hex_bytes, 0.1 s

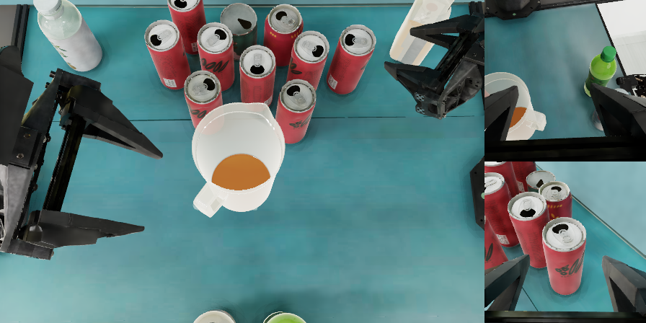R 228 621 350, -72 41 56, 61 -1 79, 64. L -95 419 98, 85 50 -16, -18 -1 -98, 64. Camera 807, -1 96 28, 100 1 0

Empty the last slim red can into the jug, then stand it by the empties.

7F97FD802800800800000800800800800800800000
